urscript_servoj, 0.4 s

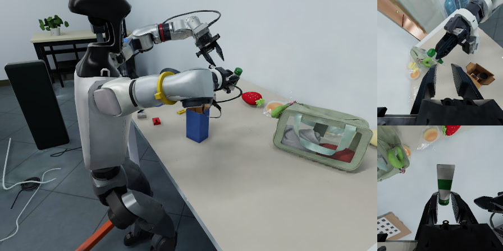R joints -110 -71 111 -34 -65 40 43, 384 -73 258, 96 27 -11, -22 91 35, 24. L joints -113 50 -87 39 -64 -11 -68, 362 -7 294, 7 -83 -56, -83 26 -49, 28. Camera -60 -638 483, 38 77 -50, 90 -45 0
servoj([-1.9144, -1.2363, 1.9456, -0.5945, -1.1404, 0.7026, 0.7422]) # right
rq_move(181) # right
servoj([-1.9802, 0.8652, -1.5259, 0.6738, -1.1123, -0.1860, -1.1924]) # left
rq_move(168) # left

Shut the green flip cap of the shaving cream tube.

servoj([-1.6353, -1.1843, 1.8144, -0.6189, -1.1820, 1.0317, 0.6021]) # right
rq_move(190) # right
servoj([-1.9499, 0.9024, -1.4994, 0.6453, -1.1421, -0.2202, -1.1600]) # left
